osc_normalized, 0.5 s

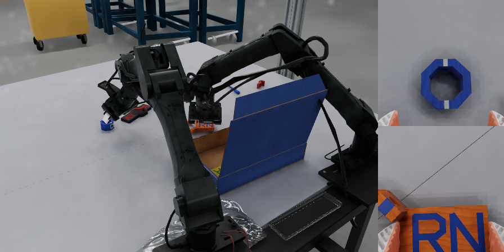R 417 -29 23, 39 -31 -87, -62 -79 0, 62. L 588 234 58, 56 27 -79, 43 -90 0, 63. Camera -404 589 625, 71 -48 -51, -56 -83 0

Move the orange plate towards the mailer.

[0.005, 0.002, -0.050, 0.000, 0.000, 0.000, -0.13, 0.000, 0.000, 0.000, 0.000, 0.000, 0.000, -0.41]
